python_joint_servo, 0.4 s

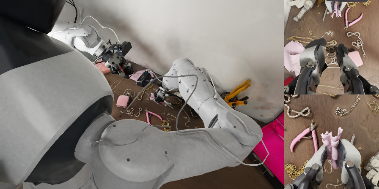R joints -17 -57 0 -85 -32 -39 53, 402 -59 64, -4 35 -94, 99 11 0, 17. L joints 42 -35 -24 -97 44 -39 -12, 391 95 146, 15 -82 -55, -99 -17 0, 17. Camera -79 -331 846, 48 35 -80, 60 -80 0
right.servo_j([-0.291, -0.992, 0.004, -1.487, -0.567, -0.683, 0.927])
right.gripper.move(0.017)
left.servo_j([0.733, -0.617, -0.424, -1.698, 0.762, -0.674, -0.210])
left.gripper.move(0.017)

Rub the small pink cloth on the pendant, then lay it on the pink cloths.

right.servo_j([-0.396, -0.863, 0.126, -1.483, -0.677, -0.830, 0.479])
right.gripper.move(0.002)
left.servo_j([0.764, -0.650, -0.432, -1.700, 0.785, -0.636, -0.136])
left.gripper.move(0.002)
